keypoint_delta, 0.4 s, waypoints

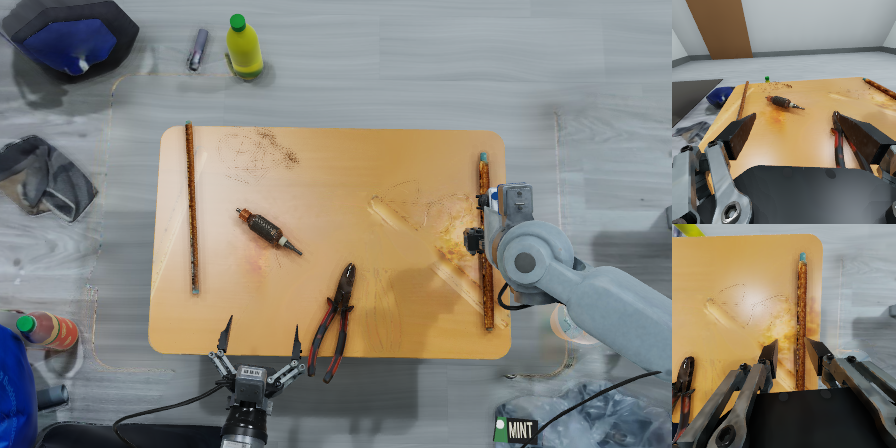R 248 1288 277, -4 95 31, 100 2 8, 38. L -105 1255 131, 12 26 96, 99 1 -13, 101. Camera 1365, 1 98 22, 100 -1 0

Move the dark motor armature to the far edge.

R434495491469488504473492530
